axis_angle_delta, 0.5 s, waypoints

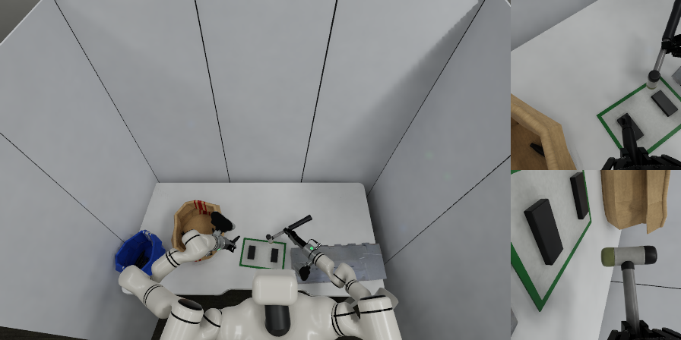R 423 -76 103, 73 58 -35, 22 29 93, 13. L 334 167 211, 31 -27 -91, -64 -77 0, 15. Camera -104 41 1459, 54 1 -84, -2 -100 -3

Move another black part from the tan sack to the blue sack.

right position: 0.0 0.0 0.0; rotation: 0.99 0.09 0.09 0.1; gripper: 0.0
left position: -1.4 20.3 1.8; rotation: 0.36 0.29 0.89 20.5; gripper: 1.0
